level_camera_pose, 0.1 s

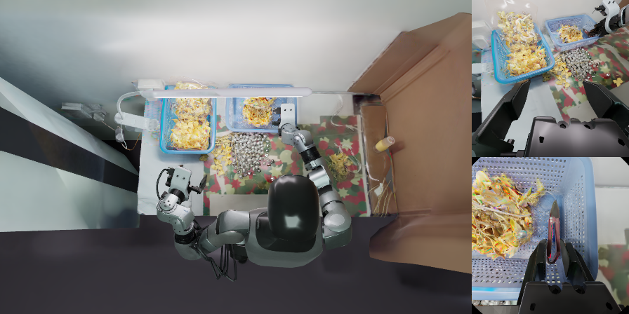R 184 1087 394, 0 78 62, 100 0 -1, 19. L -140 950 164, 34 58 73, 92 -4 -40, 82. Camera 1129, 0 98 22, 100 0 0
R546772349500578562600500499019 L465738291534558573592496460082

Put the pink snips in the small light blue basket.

R546774349500579561600500499000
